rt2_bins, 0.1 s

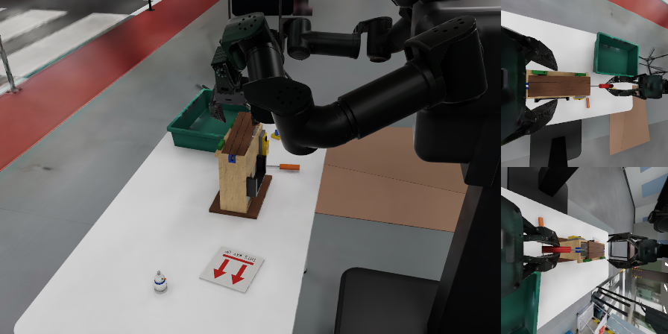R 472 -197 194, -1 80 -60, 100 1 1, 18. L 474 4 240, 2 -41 -91, -100 -3 -1, 76. Camera 152 1109 837, 21 -82 -54, -97 -25 0

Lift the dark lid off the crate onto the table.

0 128 128 128 128 128 128 245 128 128 126 128 129 128 45
